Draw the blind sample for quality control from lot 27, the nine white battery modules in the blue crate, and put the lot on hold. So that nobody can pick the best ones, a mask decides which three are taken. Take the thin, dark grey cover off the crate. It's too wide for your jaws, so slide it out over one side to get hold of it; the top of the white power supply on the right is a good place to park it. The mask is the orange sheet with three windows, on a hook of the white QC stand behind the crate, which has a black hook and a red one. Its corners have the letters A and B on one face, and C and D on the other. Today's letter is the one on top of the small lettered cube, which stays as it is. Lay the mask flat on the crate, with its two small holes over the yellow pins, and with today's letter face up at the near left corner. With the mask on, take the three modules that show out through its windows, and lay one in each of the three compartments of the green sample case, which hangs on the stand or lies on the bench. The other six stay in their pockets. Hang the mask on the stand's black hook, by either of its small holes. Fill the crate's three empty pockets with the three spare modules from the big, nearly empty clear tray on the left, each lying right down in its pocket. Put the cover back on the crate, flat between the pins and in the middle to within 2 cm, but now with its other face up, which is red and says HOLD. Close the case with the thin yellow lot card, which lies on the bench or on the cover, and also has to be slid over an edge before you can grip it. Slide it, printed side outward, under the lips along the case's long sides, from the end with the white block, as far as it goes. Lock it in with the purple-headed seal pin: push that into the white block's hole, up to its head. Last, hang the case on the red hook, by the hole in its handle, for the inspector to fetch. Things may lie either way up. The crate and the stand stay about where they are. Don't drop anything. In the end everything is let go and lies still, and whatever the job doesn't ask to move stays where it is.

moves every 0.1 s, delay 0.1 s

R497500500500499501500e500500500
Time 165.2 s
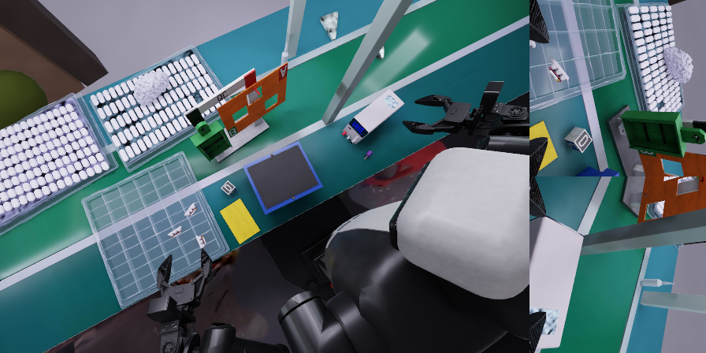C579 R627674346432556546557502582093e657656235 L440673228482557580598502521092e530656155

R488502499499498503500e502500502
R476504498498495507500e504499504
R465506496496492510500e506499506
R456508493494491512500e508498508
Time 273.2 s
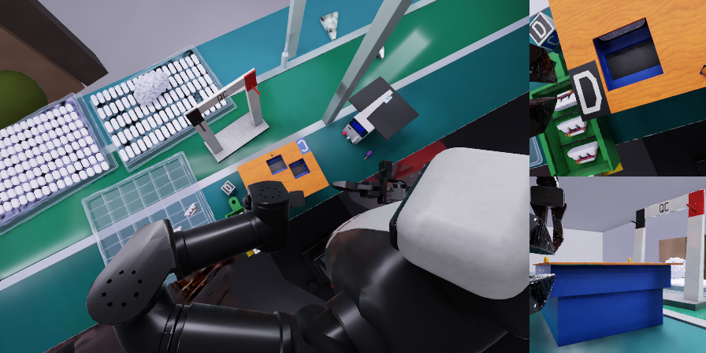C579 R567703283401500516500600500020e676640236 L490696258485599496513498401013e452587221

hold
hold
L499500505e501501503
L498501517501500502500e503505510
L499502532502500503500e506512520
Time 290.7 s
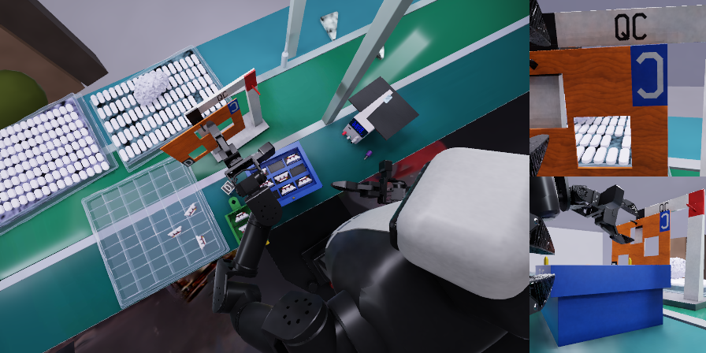C579 R567703283401500516500600500020e676640236 L452670326447525581511597477088e484658194

L490475480492508503500e477477473
L496486491497504502500e490489488
L499496498
hold
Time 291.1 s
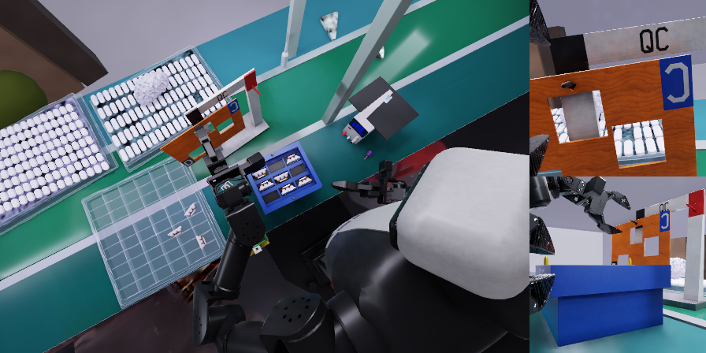C579 R567703283401500516500600500020e676640236 L448663319453532582506594467088e475650184

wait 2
L493515494495499499500e499498497
L471555472482496495500e495492488
L443599436466493490500e490482475
L424616395456489486500e485472467
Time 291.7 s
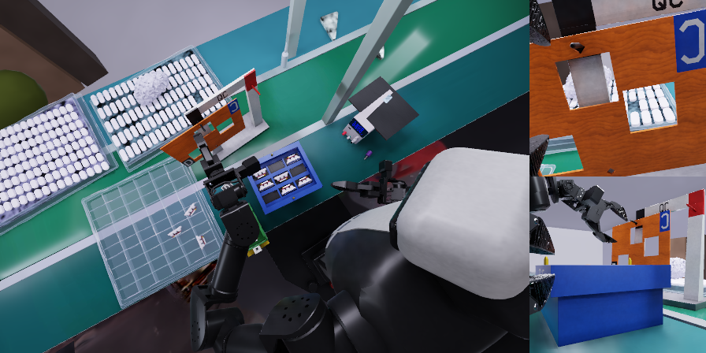C579 R567703283401500516500600500020e676640236 L442679312454549574513586450088e474648181

L446567425473491492500e490481478
L449553411474490491500e490477479
L452558378466488482500e487468475
L456534406475490490500e490475482
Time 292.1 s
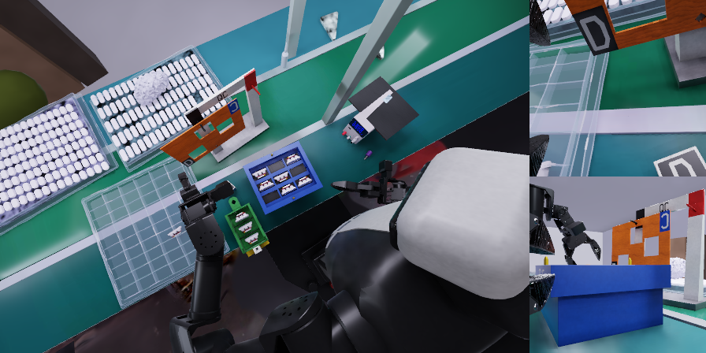C579 R567703283401500516500600500020e676640236 L421712274461585535535549420088e469639172

L465511422481492492500e491477487
L479509418480492487500e491476488
L474500430485491492500e492479490
L488496474495496498500e497491496
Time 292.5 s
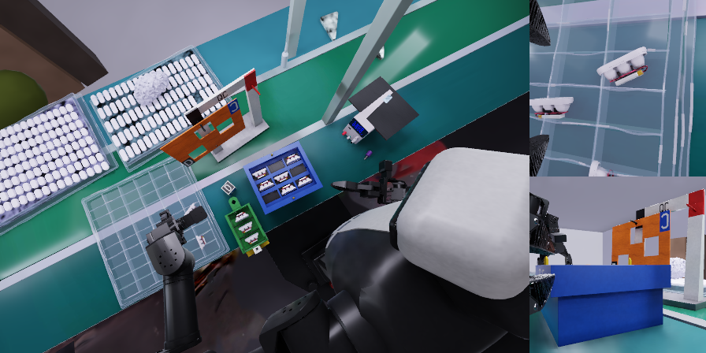C579 R567703283401500516500600500020e676640236 L409719239474596503551516415088e466629166

L497500494
hold
hold
hold
L500506500500499500460
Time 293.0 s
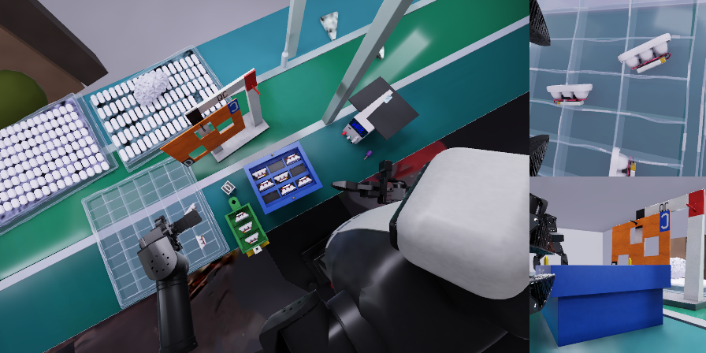C579 R567703283401500516500600500020e676640236 L407719235475597500553513416088e465628165

L502511499500498500460
L504514500500497500460
L503512501500498500476
L502511501500499499490
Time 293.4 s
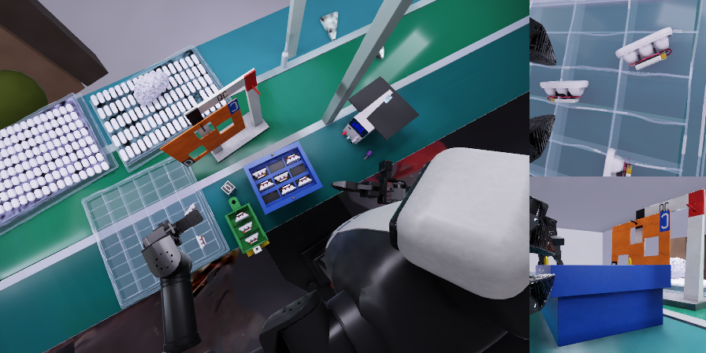C579 R567703283401500516500600500020e676640236 L408723234475597498555513417048e466630166

L500510501
L500510501
L501507501
L501505501
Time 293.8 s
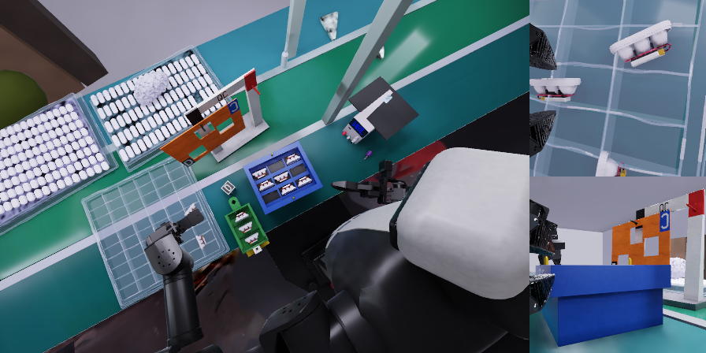C579 R567703283401500516500600500020e676640236 L408727234475597498556512418043e467632167

L500502501
hold
L500500501501500500460
L500500501501500500460
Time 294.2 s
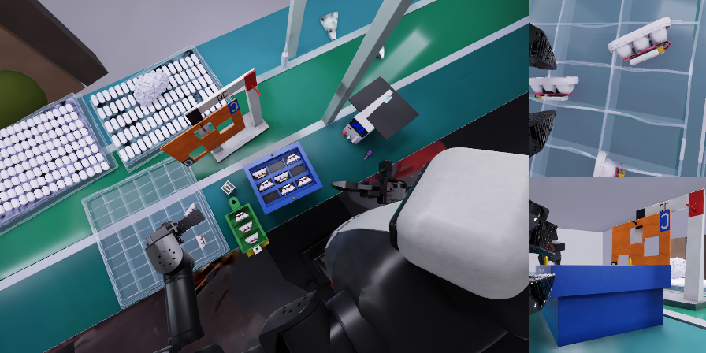C579 R567703283401500516500600500020e676640236 L408727234475597498556513418038e467633167

L501500501500500500467
L501500501500500500476
L501500501500500500476
L501500501500500500476
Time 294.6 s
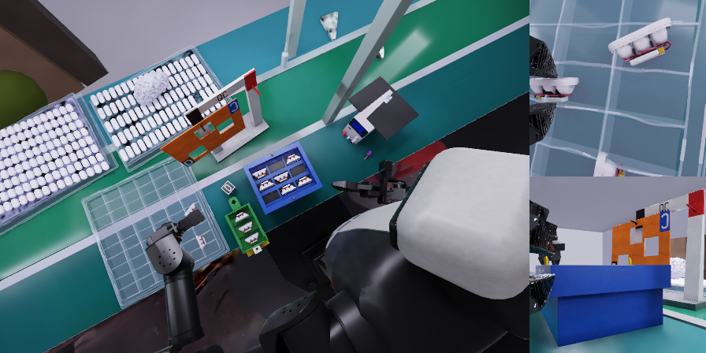C579 R567703283401500516500600500020e676640236 L408727234475597498556513418025e467633167

L501494501
L501488502
L499484501
L499485501
L499486500
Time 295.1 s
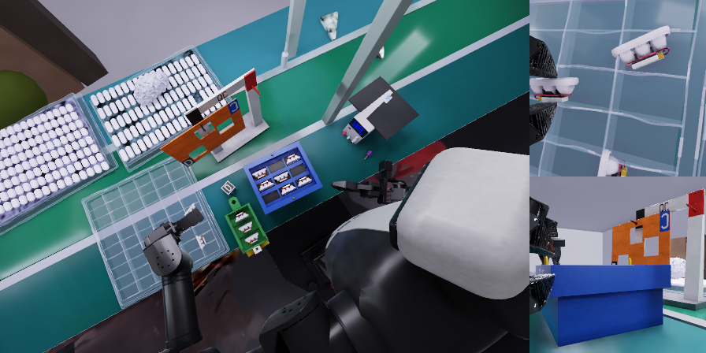C579 R567703283401500516500600500020e676640236 L408723234475597498556513418025e466631166

L500485501
L500484500
L500485501
L499492500
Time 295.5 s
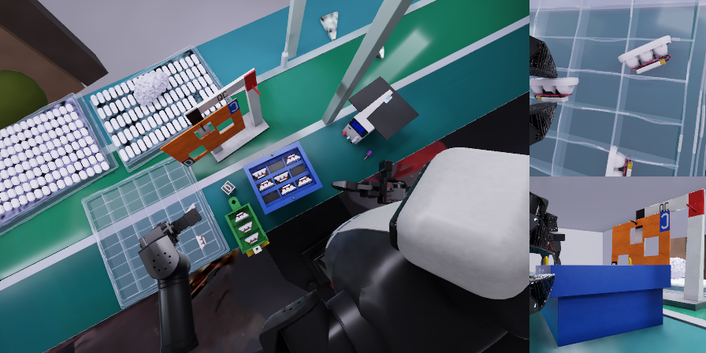C579 R567703283401500516500600500020e676640236 L408718234475597498556513418025e465628165

L499497500
hold
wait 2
L500498504501502501490e500499499
L500493514502507502490e499498499
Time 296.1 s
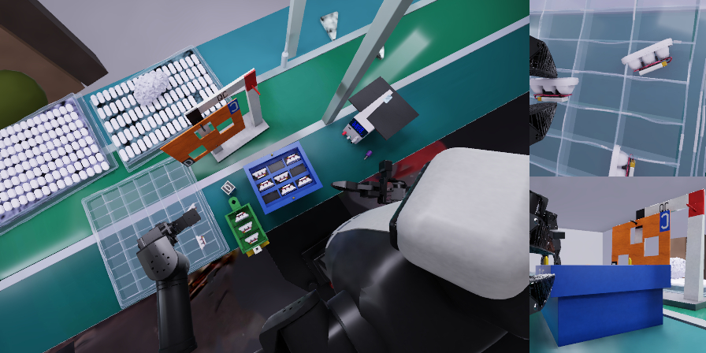C579 R567703283401500516500600500020e676640236 L408716234475597498555513418025e465627164

L501486527504514504490e498497500
L503479539506520506490e497495500
L508474546506524507490e497494500
L514470551506528508490e496493501
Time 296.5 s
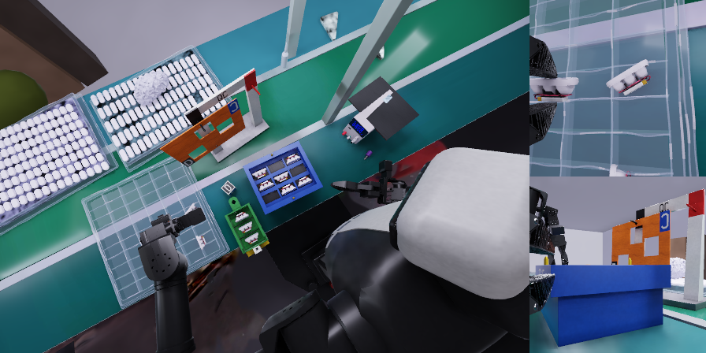C579 R567703283401500516500600500020e676640236 L409710246470595510535521409025e464625164

L521466554507532508490e496492501
L529466551506534509490e496491500
L535467545505534509490e496491500
L541471538504533508490e496491501
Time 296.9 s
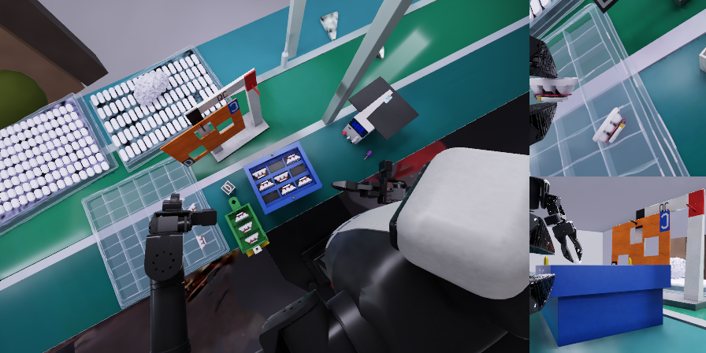C579 R567703283401500516500600500020e676640236 L419698267469590532488530405025e462622164

L541474529503532507490e496491501
L541479520501529507490e496492501
L536483512500525506490e497493501
L531488507499521505490e497494501
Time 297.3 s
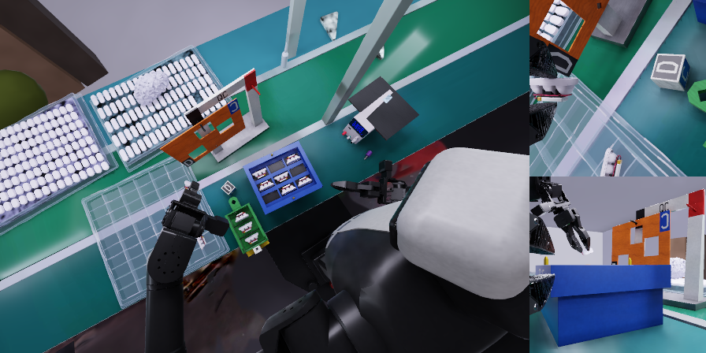C579 R567703283401500516500600500020e676640236 L436689277478586546446529421025e461619165

L522492503499516504490e498496501
L513495502500510502490e499497500
L505497501500503501490e499499500
hold
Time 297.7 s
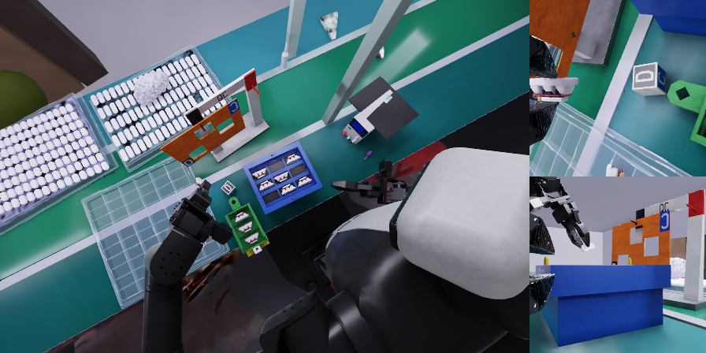C579 R567703283401500516500600500020e676640236 L444687278484586549430525433025e460617165

hold
hold
hold
L502500502501501500490e500501501
L507502507502503499490e501505502
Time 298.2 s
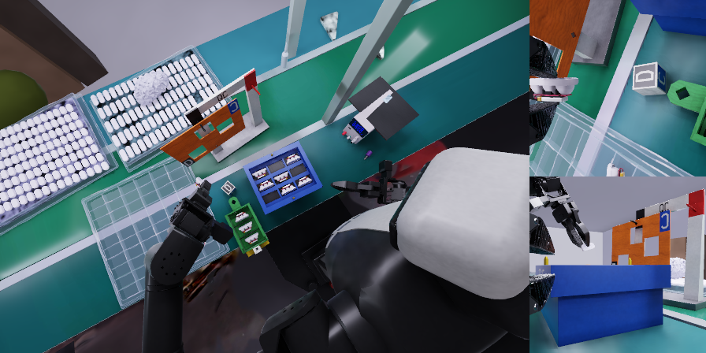C579 R567703283401500516500600500020e676640236 L444686278483586549430525433025e460618165

L516505514504506498490e501511505
L526507522506510497490e502516508
L537508529508513496490e503521513
L547507535509516495490e503525518
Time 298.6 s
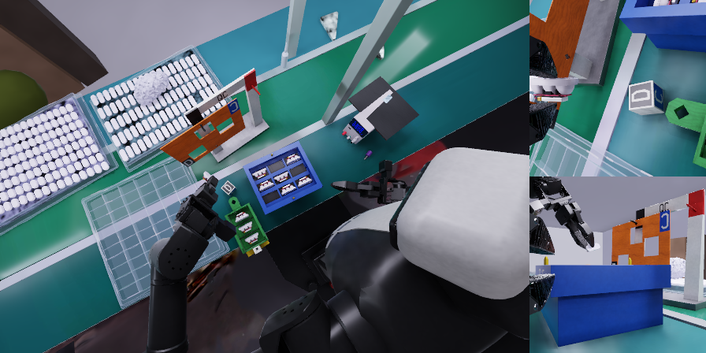C579 R567703283401500516500600500020e676640236 L452688285491582556424531443025e461622168

L560506540510520495490e503527524
L571503543510524495490e503527531
L583500542510528495490e503526538
L591496540510531496490e502523544
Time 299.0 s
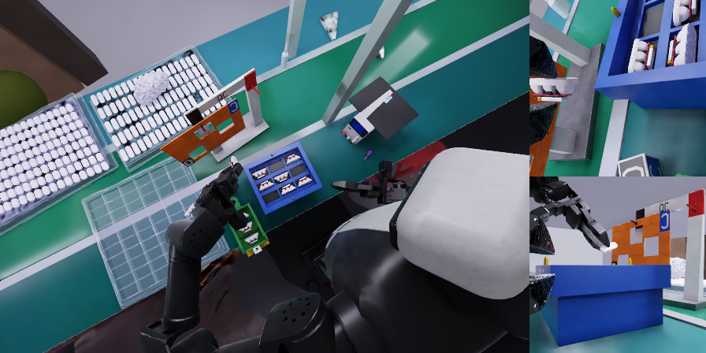C579 R567703283401500516500600500020e676640236 L477690301515574566413542473025e462632178

L597495533509533498490e502518551
L600494525508536500490e502512557
L597496513506538503490e502505561
L589499502503539506490e503498564
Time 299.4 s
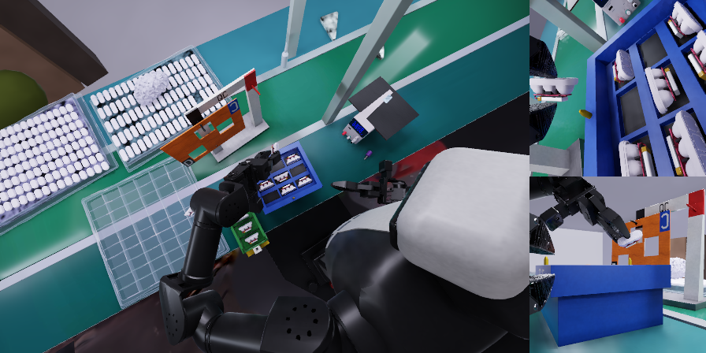C579 R567703283401500516500600500020e676640236 L515689312547566559412543522025e463638198

L576504492501538510490e504490564
L560508486500536513490e506483562
L542513480498534516490e507477558
L523516479496531518490e508472554
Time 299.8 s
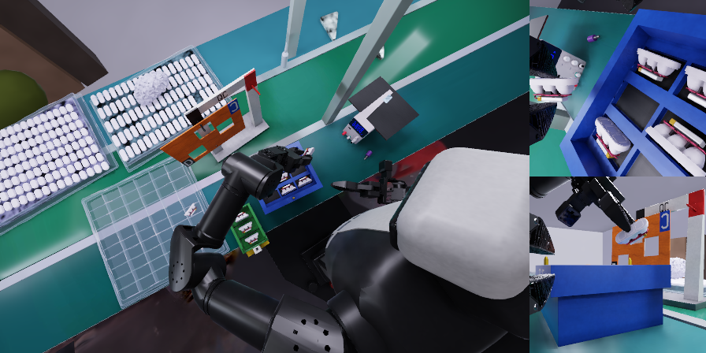C579 R567703283401500516500600500020e676640236 L543691308561574530430531564025e465634222

L506516481496527520490e509469549
L492515484496523521490e510469542
L484512487496519520490e511470535
L479509492496514518490e510473529
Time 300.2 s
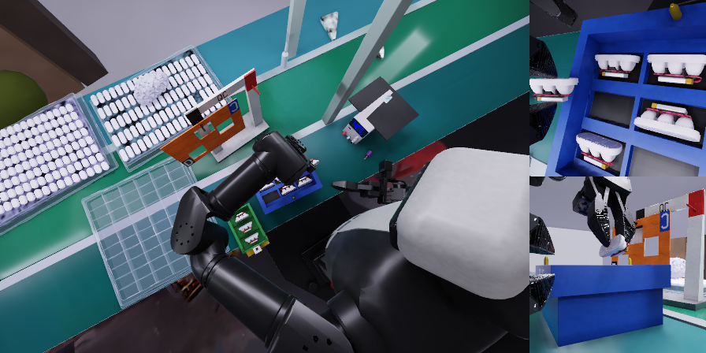C579 R567703283401500516500600500020e676640236 L544697301545589506451519585025e468623240

L478506495497510516490e509476523
L481503498498507512490e507482516
L488501499498505507490e505489509
L495500500499502503490e503496504
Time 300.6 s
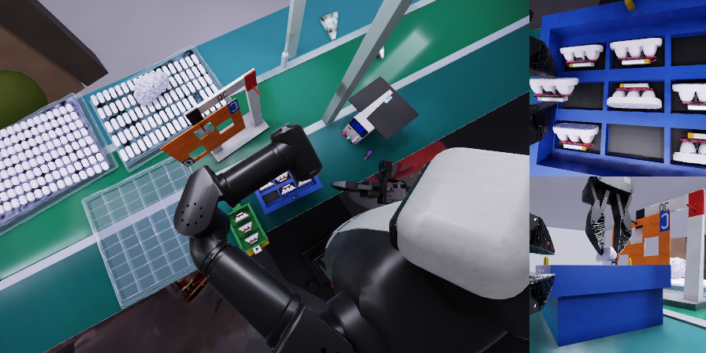C579 R567703283401500516500600500020e676640236 L537699299527596497459514590025e471614248

hold
hold
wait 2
L500506500
L499512500
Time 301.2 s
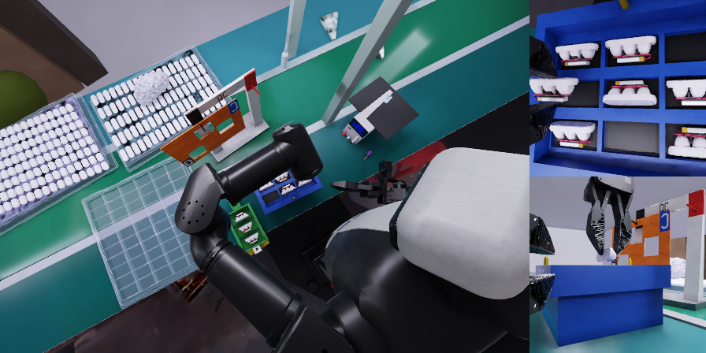C579 R567703283401500516500600500020e676640236 L536699299525597496460514591025e471614249

L498516498
L498511498
L498511499
L498513501e501498502
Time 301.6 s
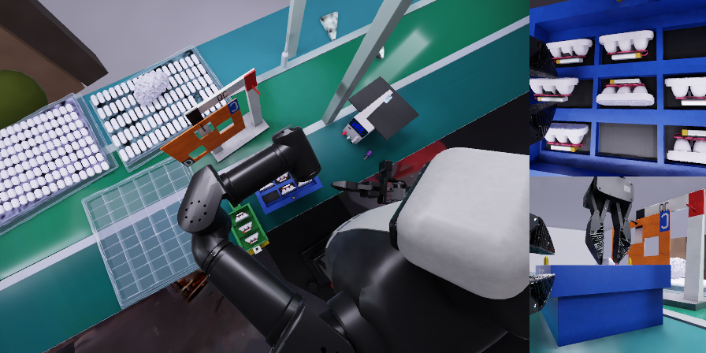C579 R567703283401500516500600500020e676640236 L536704298526597496460514591025e471615248

L499512499e501497503
L498509500
L499508500
L499507500
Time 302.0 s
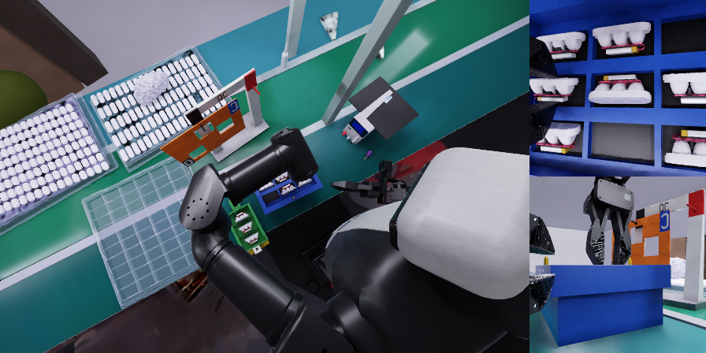C579 R567703283401500516500600500020e676640236 L536708299525597496460514591025e472615249

L500505500
L500502500500500501514
L500502500500500501507
L500502500500500500505
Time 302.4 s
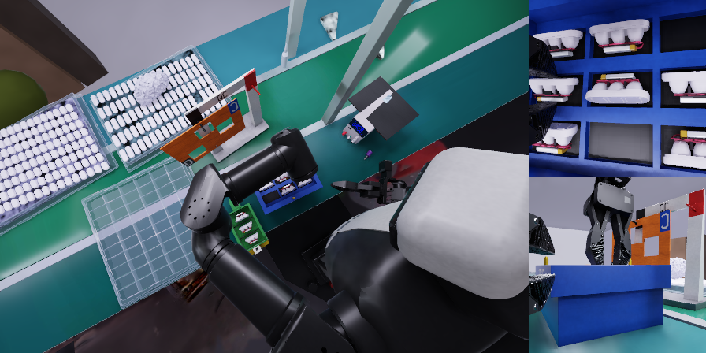C579 R567703283401500516500600500020e676640236 L536709298525597496460514591028e472616249

L499502500
L499502500
L498502499
L498496499
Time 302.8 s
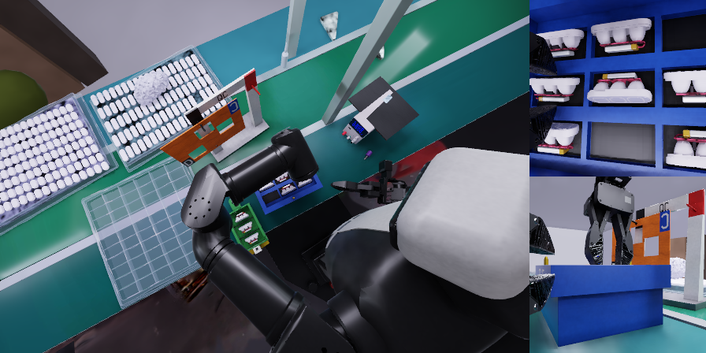C579 R567703283401500516500600500020e676640236 L536709299525597496460514591031e472616249

L498490499
L499485501
L499485501
L499486500500500500511e497486502
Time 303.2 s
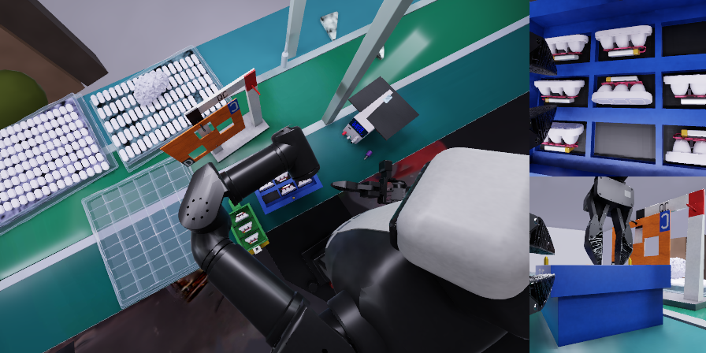C579 R567703283401500516500600500020e676640236 L536705298525597496460514591031e472614249

L499485500500500500511e497484503
L497485503501500501509
L498486501
L499492501
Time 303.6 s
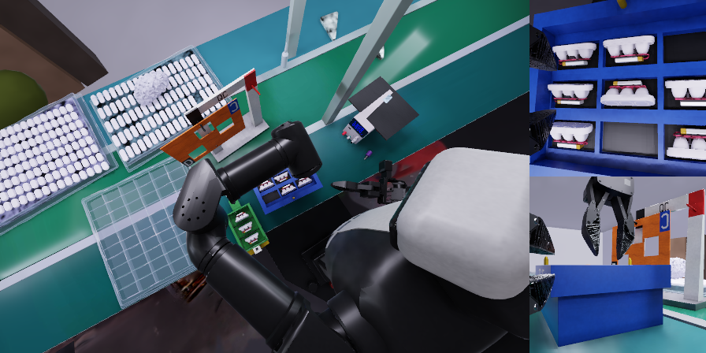C579 R567703283401500516500600500020e676640236 L536700298525597496460514591041e471609250

L499497501
hold
hold
L498499501500498498500e496503495
L494498504500494491500e486510481
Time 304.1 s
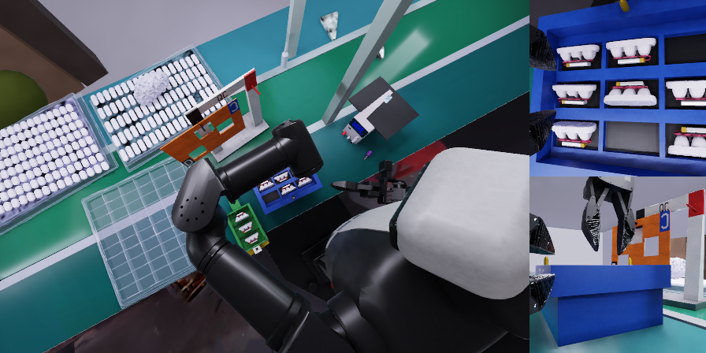C579 R567703283401500516500600500020e676640236 L536698299525597497460514591041e470609248

L485496507501490484500e475519462
L467495506503486482500e468524444
L449495501504484482500e467523430
L433496492505484485500e471518421
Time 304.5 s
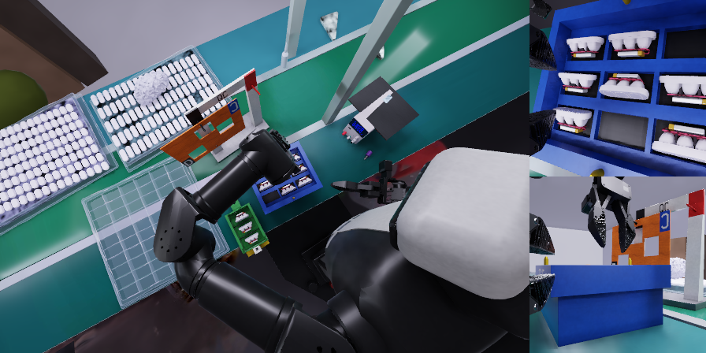C579 R567703283401500516500600500020e676640236 L528696301545589505452520585041e461615233

L421498481505485491500e478509420
L423499471503489496500e485500428
L435499470502493499500e492495443
L459499478501496501500e496495464
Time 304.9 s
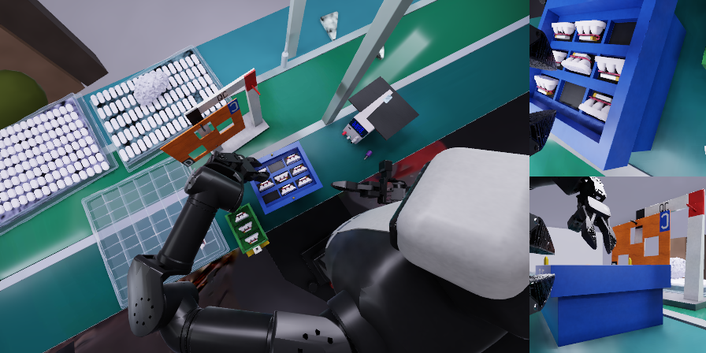C579 R567703283401500516500600500020e676640236 L499695294553583518440521577041e453619206

L483500489e499497485
L499499497
hold
hold
